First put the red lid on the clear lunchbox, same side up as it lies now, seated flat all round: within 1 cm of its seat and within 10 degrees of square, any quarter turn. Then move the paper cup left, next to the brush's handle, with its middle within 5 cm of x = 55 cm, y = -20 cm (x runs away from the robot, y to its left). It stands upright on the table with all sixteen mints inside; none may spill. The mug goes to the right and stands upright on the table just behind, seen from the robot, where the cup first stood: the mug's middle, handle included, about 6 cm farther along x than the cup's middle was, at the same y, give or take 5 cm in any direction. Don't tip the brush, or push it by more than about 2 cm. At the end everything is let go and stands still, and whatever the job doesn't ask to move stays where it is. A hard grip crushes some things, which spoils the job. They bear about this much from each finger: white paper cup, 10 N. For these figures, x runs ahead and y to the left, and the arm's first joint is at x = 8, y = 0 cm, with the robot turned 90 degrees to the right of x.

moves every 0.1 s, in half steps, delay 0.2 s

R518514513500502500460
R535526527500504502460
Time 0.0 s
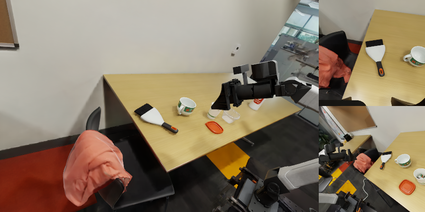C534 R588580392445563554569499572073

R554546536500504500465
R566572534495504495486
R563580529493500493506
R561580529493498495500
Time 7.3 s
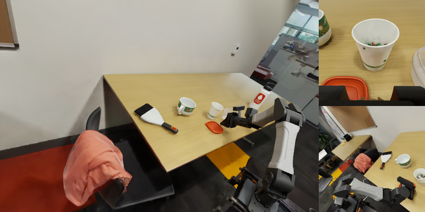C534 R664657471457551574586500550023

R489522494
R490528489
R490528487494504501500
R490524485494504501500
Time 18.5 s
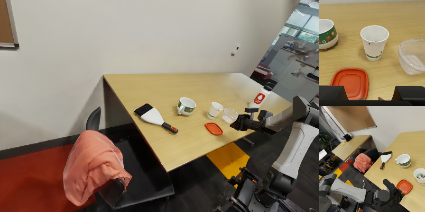C534 R668643452465548581591498540025

R502552473488498502500
R502552473488500502500
R502548475488500502500
R501534480492500501500
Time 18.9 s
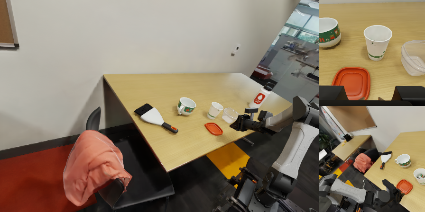C534 R668644452463548580590498543025

R500518488
R499506494
hold
hold
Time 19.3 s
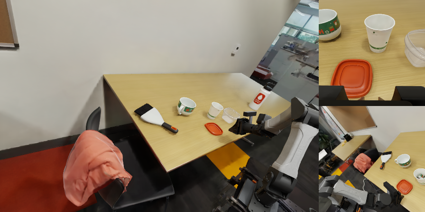C534 R668649449463551577590500543025

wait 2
R488504524
R473508549
R465512572
R457502592
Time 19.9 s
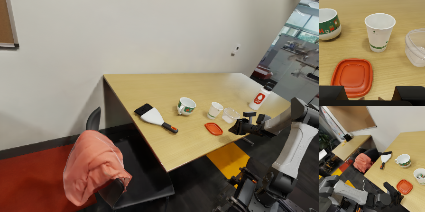C534 R668651449463552577590501543025

R462492593504504499500
R476488570504506499500
R484498555502506500500
R487506547500506500500
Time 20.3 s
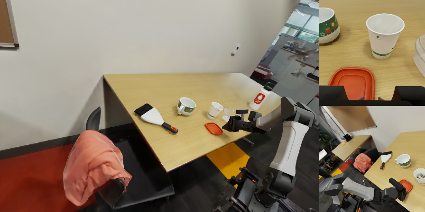C534 R661654459461552576589501545025

R486506541
R488506530
R494504525
R499502522504504499500
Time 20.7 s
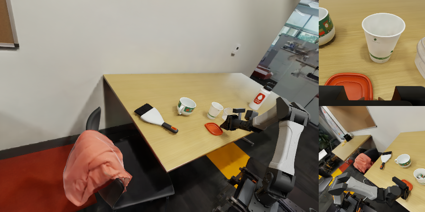C534 R660657463462552576590501544025

R499500522504504499500
R499500520504504499500
R499498520504504499500
R501500518
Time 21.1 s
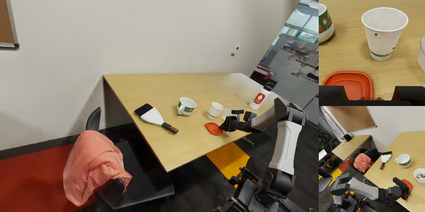C534 R660660463462552576590502544025

R500506514
R500506512
R498506510
R497506509
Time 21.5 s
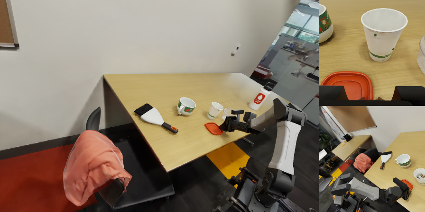C534 R660660464462551577590500544025

R495506509
R495506509
R499506508
R501506506
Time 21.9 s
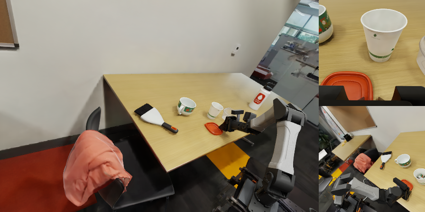C534 R660660464462551578590501543025

R499506504
R498504502
R498504500
R498504498
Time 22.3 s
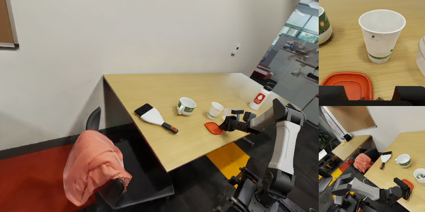C534 R660660465462550578590501543025

R498504498
R500504498
R500504498
R497504496
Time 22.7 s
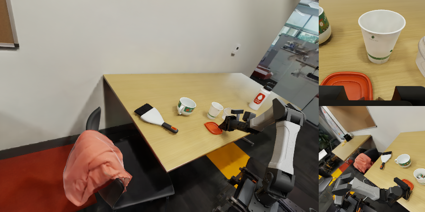C534 R660660466463550578591501543025

R499504496
R499504496
R499504496498500500475
R500504498498500500475
R504504497498502498489
R506502497500502500494
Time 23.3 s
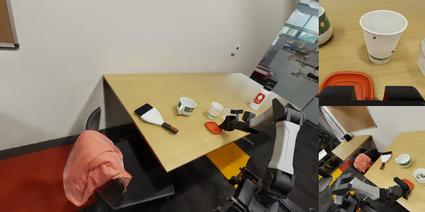C534 R660660466463550578590501543009

R506502497500502500494
R504502497500502500494
R506478497
R510454497
R513414490500504500494
R514376488504506499494
R517332493512508498494
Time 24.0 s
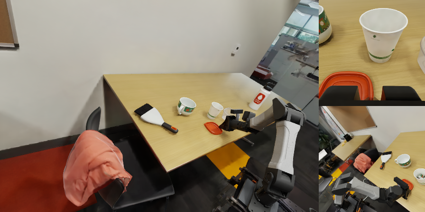C534 R660660464463553576591503542006

R516340512520504499494
R519322517524508498494
R522348511518522501494
R526360510516534502494
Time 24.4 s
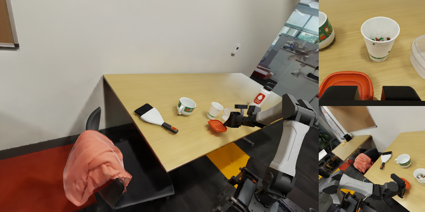C534 R661648460468558575592503538006

R529380516516544502494
R526406514512548502494
R520428513509550505494
R516436514509550505494
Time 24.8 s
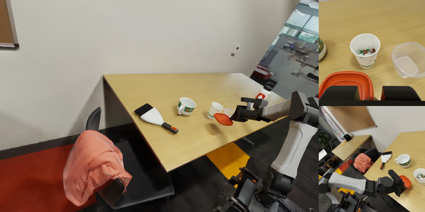C534 R666636461483557580598500521006

R517436518513550504494
R522432523515552504494
R522434527517552503494
R523434533517552503494
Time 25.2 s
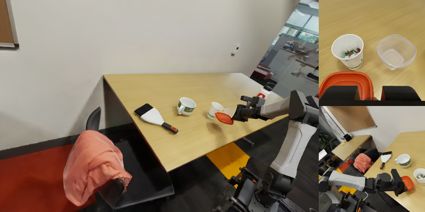C534 R669636461504560580600499496006

R523436541519552503494
R523444545519552503494
R522458539517552505494
R522468535515552506494
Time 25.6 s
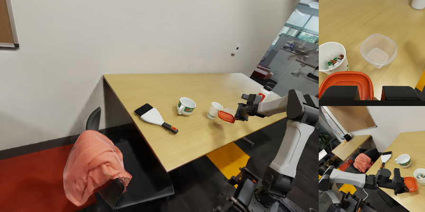C534 R673634463526560575595497469006

R520466537517554505494
R519462542521550505494
R512454541523538505494
R510454539523532505494
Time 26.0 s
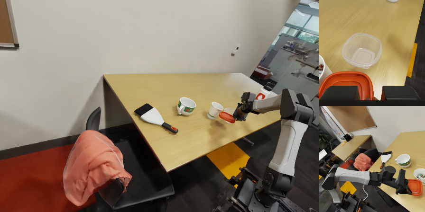C534 R676638464546562564583495445006

R508456537521530505494
R504458540521528505494
R498458537521522505494
R500460538521520507494
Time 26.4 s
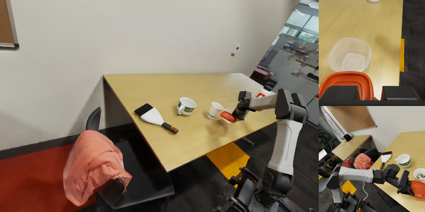C534 R679638466558560554571494430006

R500460538521522507494
R500460536521516507494
R495458533521510505494
R491458532519502505494
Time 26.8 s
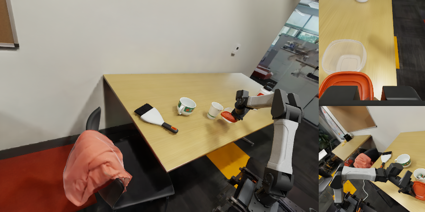C534 R681639467565560547562494422006

R489456532517500505494
R487456532517498505494
R487458532517496505494
R488462528515496506494
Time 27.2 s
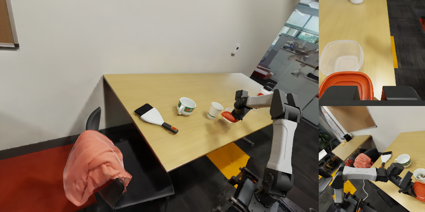C534 R682639467567559545559495419006

R489470522511496506494
R492474515509496505494
R494478511507498503494
R497482505
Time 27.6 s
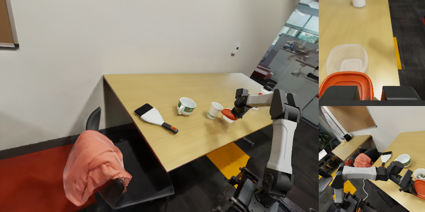C534 R681637470566558548559499420006

R497482505
R499482504
R499482504
R500482502
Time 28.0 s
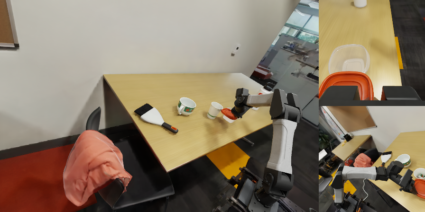C534 R680637471565558549560501420006

R500486502
R500492502
hold
R500504498
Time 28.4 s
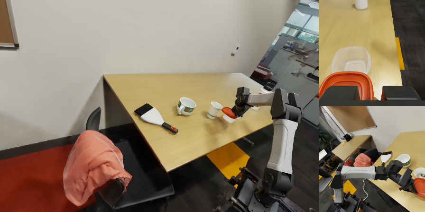C534 R680634471565558550560502420006

R502504498
R502504498
R502504498
R502504498
R502504498
R502504498
R502504498
R502504498
R523506515500496500494
R543510530502494500494
R560516549502490502494
R577538553498488502494
